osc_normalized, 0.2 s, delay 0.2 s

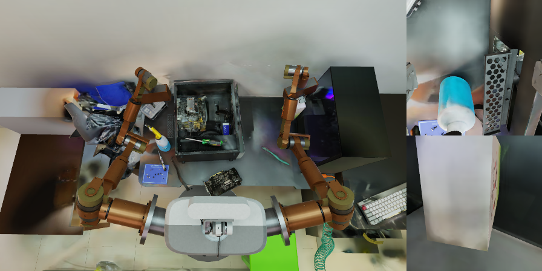R 591 -473 213, 2 -25 -97, -30 92 -24, 84. L 541 274 228, -7 -14 -99, 7 -99 14, 64. Camera -2 42 1373, 31 0 -95, 1 -100 0

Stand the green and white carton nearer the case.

[0.001, -0.004, 0.002, -0.001, 0.002, 0.002, -0.99, 0.000, 0.000, 0.000, 0.000, 0.000, 0.000, -0.53]
